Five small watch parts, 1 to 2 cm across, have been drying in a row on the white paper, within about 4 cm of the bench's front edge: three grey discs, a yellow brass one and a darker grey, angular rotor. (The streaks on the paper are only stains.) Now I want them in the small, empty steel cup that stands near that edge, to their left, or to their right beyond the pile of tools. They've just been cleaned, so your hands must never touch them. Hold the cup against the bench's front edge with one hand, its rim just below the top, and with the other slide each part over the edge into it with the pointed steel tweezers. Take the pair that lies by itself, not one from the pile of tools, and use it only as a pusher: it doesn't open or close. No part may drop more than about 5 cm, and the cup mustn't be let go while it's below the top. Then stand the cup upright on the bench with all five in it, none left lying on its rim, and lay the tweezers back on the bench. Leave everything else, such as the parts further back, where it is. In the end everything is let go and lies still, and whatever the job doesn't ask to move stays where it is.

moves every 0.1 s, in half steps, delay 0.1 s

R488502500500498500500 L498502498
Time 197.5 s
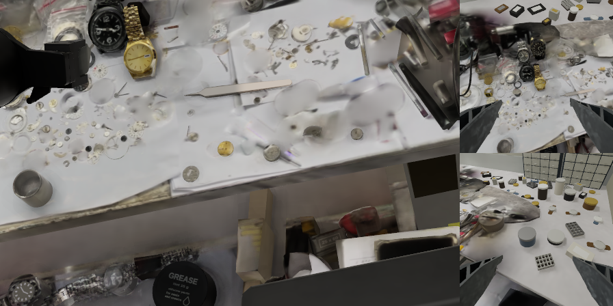C562 R591671355461557572588499548082e622592244 L417669358510581558599500484083e385613247

R476506502500494498500 L498504496
R446514505498488496460 L494508494502500500500
R424520505496484496460 L494512492504498500500
R396524506496480496461 L490518486504498500472e492466484
R384526508496478494480 L488520482504498500472e492460484
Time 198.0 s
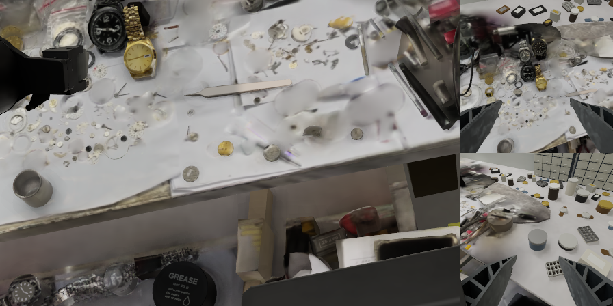C562 R578674357457560568583497556038e622594251 L416671357510579561599499485072e385610245

R374528508494474494492 L482524476504498502483
R376528508494474494500 L484528474504498500500
R376528508496474494500 L481536470504498500500
R374528508496474494500 L477538468506498500500
R374528506496474494500 L477542464506498502500
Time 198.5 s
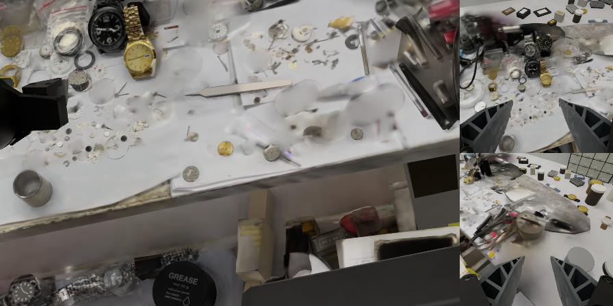C562 R549681359448565555570495571030e621598270 L412677352509574566599499487056e383601241

R376526508496474494500 L475542462506498502500
R376526508494474494500 L477542462506498500500
R376524510496474494500 L475544462506496500500
R376522512498474494500 L475544464506496500500
R376524512496474494500 L475542464506496500500
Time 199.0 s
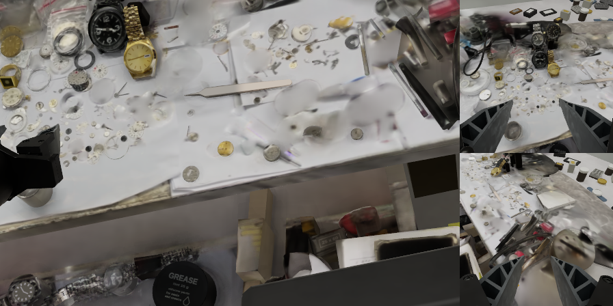C562 R520688362442571541553495585030e611604294 L406686345507569572600500490056e383594239

R374524510496474494500 L473542466506496500500
R374522510496474494500 L475544468506498500500
R374524508496476494500 L476542474508498500500
R376524510498476494500 L478542476508496500500
R374526506496474494500 L480538480506496500500
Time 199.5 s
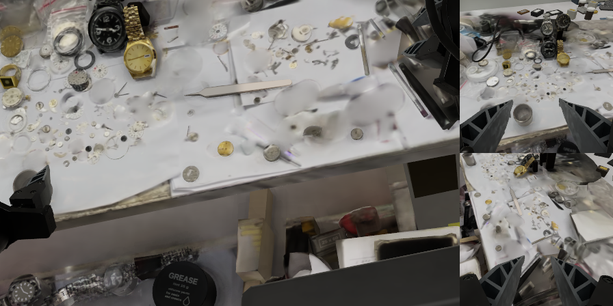C562 R491695365439575526534496594030e590610314 L400695339505562578600501493056e383595238

R376528506496474494500 L482536484506496498500
R378532508496470492500 L486530488
R382540506496468492500 L488528490504498500500
R398544506496470492500 L490520496
R410544502496472492500 L492520496502498500500
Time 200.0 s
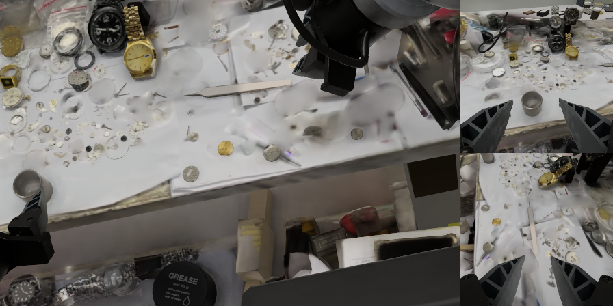C562 R464703367440580507510499600030e562614325 L396701337504558581600500495056e383600238

R436532501498480492500 L494512500
R454522499500486496500 L498510498502500500500
R478512498500494498500 L500506500
R494508498 L500506498
hold
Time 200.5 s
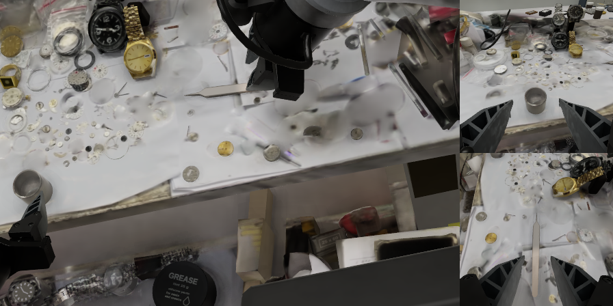C562 R455708367442582500499500600030e545618325 L396703338503557582600500496056e384603238

hold
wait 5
R498502500 L500504502
R498504500 L500506506
R498504498 L500508508
R498504498 L500506510
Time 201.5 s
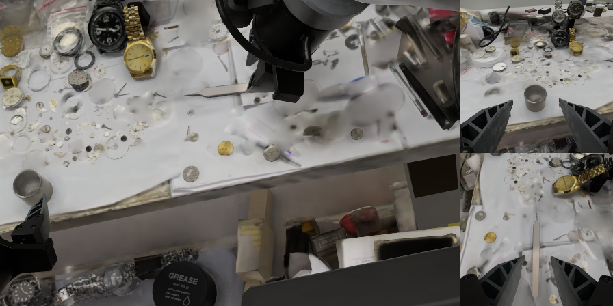C562 R455709367443582500499500600030e544618325 L396705338503558582600500496056e384605238

R498504498 L498506512
R498504498 L498504512
R498504500 L498504512
R498504500500502500500 L500504512
R498506500 L500506512
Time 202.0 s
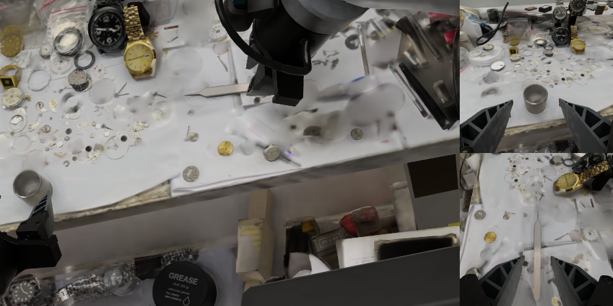C562 R454710367443582500500500600030e544619324 L396707339503558582600500496056e384608238

R496504498 L498504514
R496504498 L498504512
R498504498 L498504512
L500506512
R498504500 L500506512
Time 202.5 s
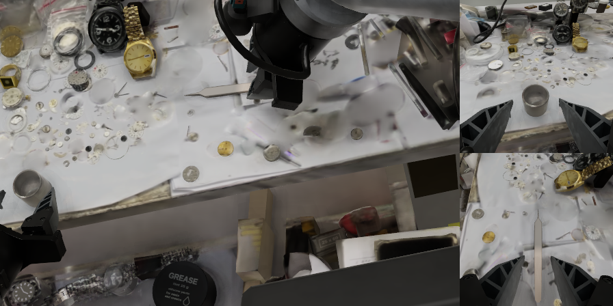C562 R454711367443582500500500600030e543620324 L396709341503558582600500496056e385611239

R498504500 L500504512
R498504500 L498504512
R500504500 L498504514
R500504500 L498506512
R500506498 L500502510
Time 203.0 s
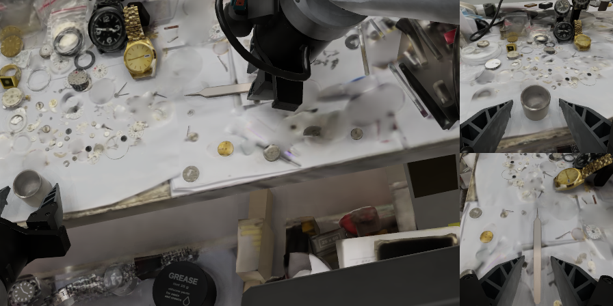C562 R454712367443582500501500600030e542620324 L396711343503558582600500496056e386614239

R498508498 L498498506
R498508498 L498496504
R500510498 L498496504
R500500500 L500500500
R500500500
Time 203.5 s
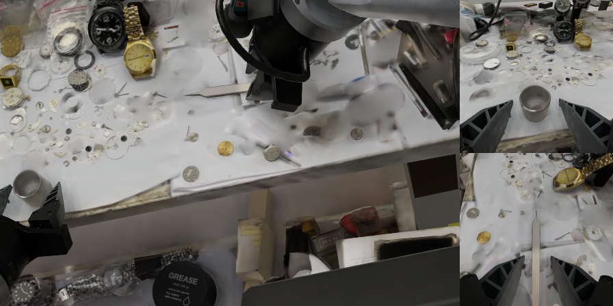C562 R453713367442582501501500600030e542621323 L396712344504557582600500495056e386615239

R500498500
hold
R500500500500500500470 L498500500500500500464
R500498500500500502470 L500500500500500500464
R500496500500500502483 L502494496500500500477
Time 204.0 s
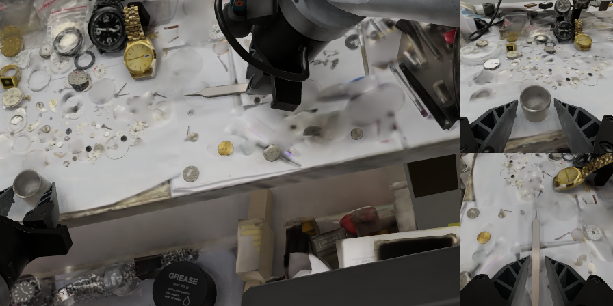C562 R454713367443582500500500600008e542621323 L396712344503557582600500496032e386614239

R500494500500500500492 L502486494500500500489
R500486502500500500492 L510474480500500500489
R500476504502500500492 L517468468500500500489
R506472502 L543472445
R512472500 L561478429
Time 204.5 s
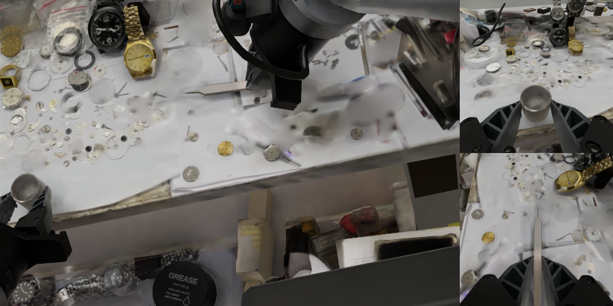C562 R454710367443582500500500600008e544618324 L399705338502556583600501496032e384608238

R532478495500498496492 L583490432
R546482493500496492492 L591496444
R558486491502496490492 L605502472
R566488489502496488492 L612508492
R570490487502494488492 L620510508
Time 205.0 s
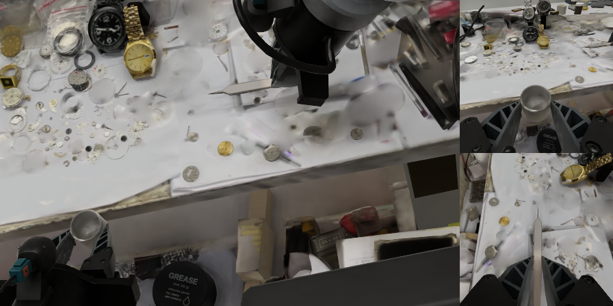C562 R465706363449586498497500600008e554612326 L422705327502557582600502496032e385609237

R568488487502494488492 L620510514
R568490487502494488492 L620508516
R566488487502494488492 L620508516
R568490485502496488492 L620510518
R568488485502496488492 L620512518
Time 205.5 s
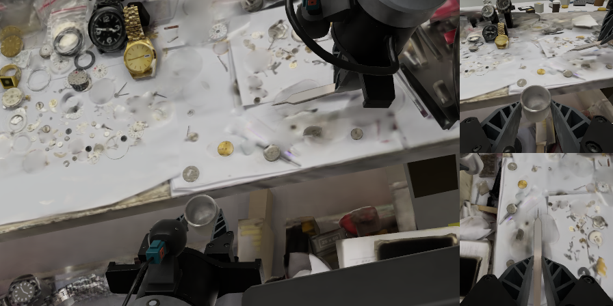C562 R481704359459591497491500600008e564605327 L450708331503558582600502496032e394631238

R566490487502496490492 L614522520
R562492489502496490492 L610530520
R550500493500496492492 L600538522
R540504495 L594542524
R528508499 L576536525
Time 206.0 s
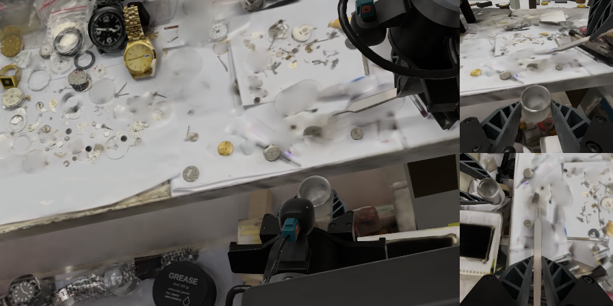C562 R495704356466594496487500599008e572601325 L476716336503557582600501496032e409651242

R522512502 L562528523
R512510502 L536516517
R510508502 L522506512
R504504502 L508502508
L504500504
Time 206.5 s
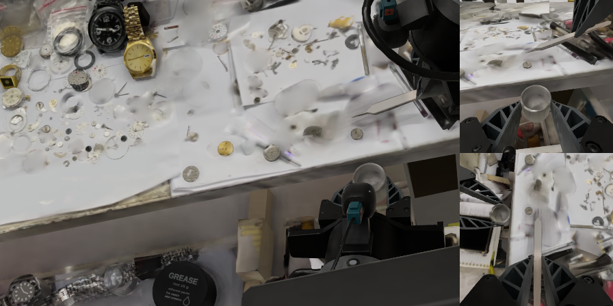C562 R498706356466594496488500599008e574601325 L485720340503557582600500496032e419658246

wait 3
L498500504
L494500508
L494500508
L492500508
L492500510
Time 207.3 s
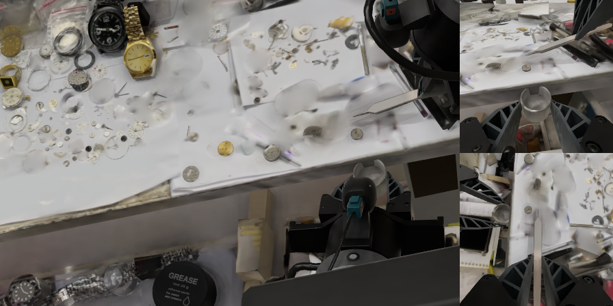C562 R498706356466594496488500599009e574601325 L484719341504557582600500495032e419658247

L492502510
L492502510
L500500500
L500500500
hold
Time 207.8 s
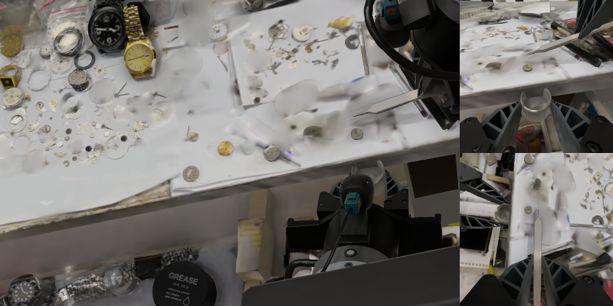C562 R498706356466594496488500599009e574602325 L484720341504558582600501495032e419658247

hold
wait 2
R494508498 L498498500
R488518494 L496496500
R490518494 L496496500
R494512494 L494498500
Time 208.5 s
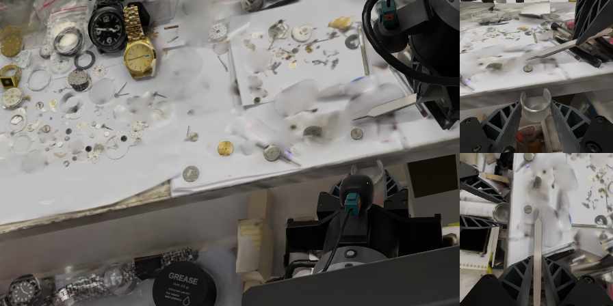C562 R497709356466594496487500599009e573603325 L484720341504557582600500495032e419658247

R498506488 L496500500
R500502478
R501502472
R504500474
R504500476
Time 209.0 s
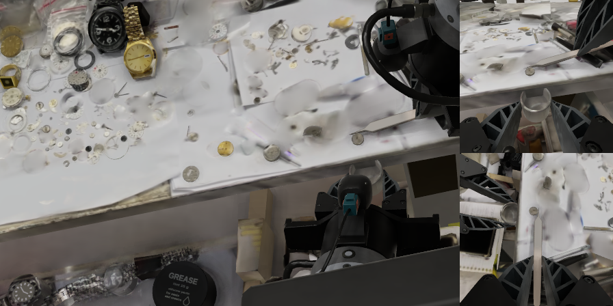C562 R497709351466594496487500599009e575603324 L483720341504557582600501495032e418657247

R504500476
R504500476
R504500474
R504500474
R504500474
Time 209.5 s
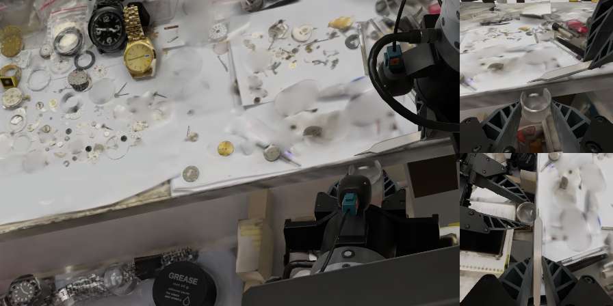C562 R498709345466594496487499599009e577603323 L483720341504557582600500495032e418657247

R494492492500502502492 L496498500
R486486510500502504492 L494498498
R469486535500500506492 L482500496
R455488549 L470500497
R447494553500500504492 L460502495
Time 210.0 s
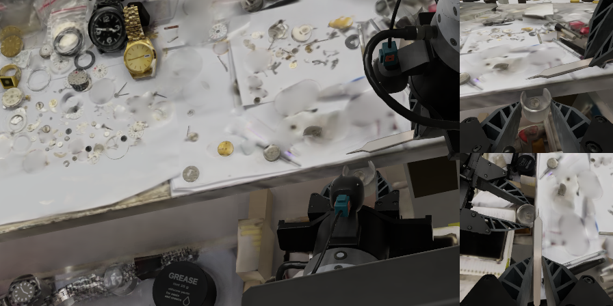C562 R494708349464593496488500599009e575604324 L480720341504557582600500495032e416656246

R445498549500500506492 L456500495
R457504537 L464500497
R468506527500500504492 L474500498
R482504510 L488500500
R490500502 L494500500
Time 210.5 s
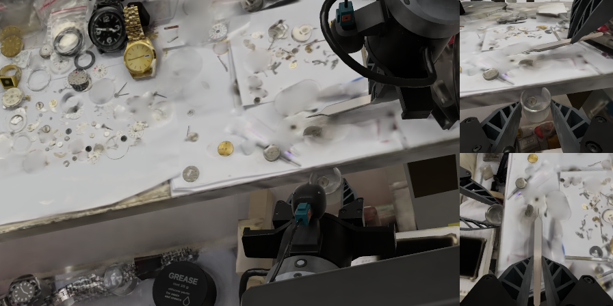C562 R486709358461592496488499599009e566606326 L473720340504558582600500495032e411653245

R494498498
R494496500
R494496500
R494496500
R496498500
hold
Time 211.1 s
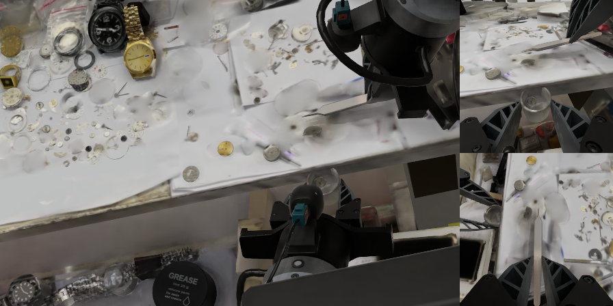C562 R485709358461592496488499599009e566607326 L473720340504558582600500495032e411652244

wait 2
R500506498
R498514498500498498492
R500516498
R502514496 L498500500
R506510486
R506508478
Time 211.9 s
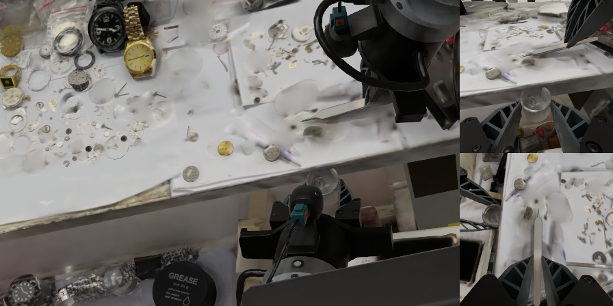C562 R484710357461592495487499599009e565608326 L472720340504557582600500495032e411652244

R507506472
R509504472
R509504472
R510504474
R508502474
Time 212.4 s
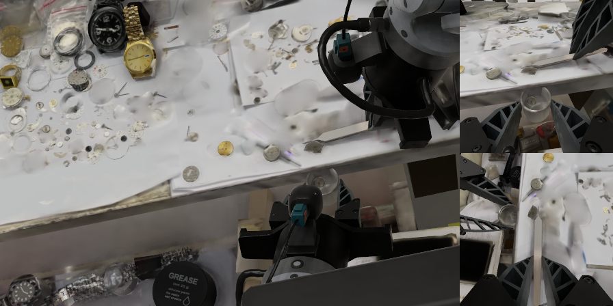C562 R485711350461592495487499599009e568608326 L472720340504557582600500495032e411652244

R508502474
R508502474
R510504474
R508504474
R507504472
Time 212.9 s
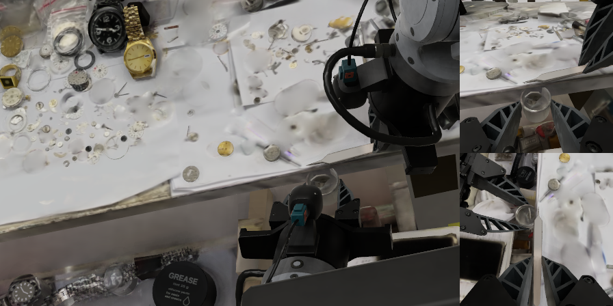C562 R486711344461592496487499599009e571607325 L472720340504557582600500495032e411652244

R500494490500502498492 L498500500
R492484506 L494500498
R475482528502500498492 L480500496
R463486539 L470500495
R455492543502500496492 L460500495
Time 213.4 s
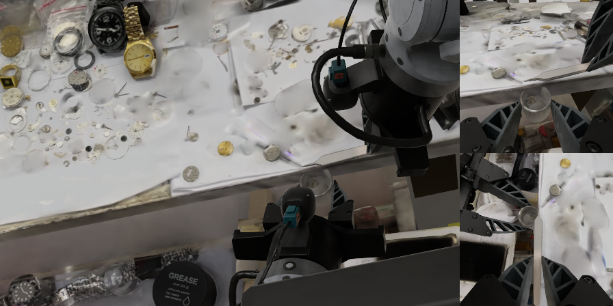C562 R482709346462593496488500599009e568607326 L469720339504557582600500495032e409651244

R455496543 L458500495
R465500531 L464502497
R474506520500500498492 L474502498
R488506508 L486500500
R494502502 L494498500
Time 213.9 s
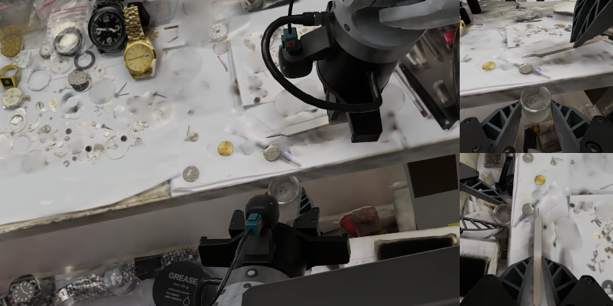C562 R475709353464593496488500599009e559608327 L462720339504558582600500495032e405647242

hold
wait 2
R498508500500498502492 L498500502
R496516502500498504492
R500518500 L496500500
R504516498 L496500500
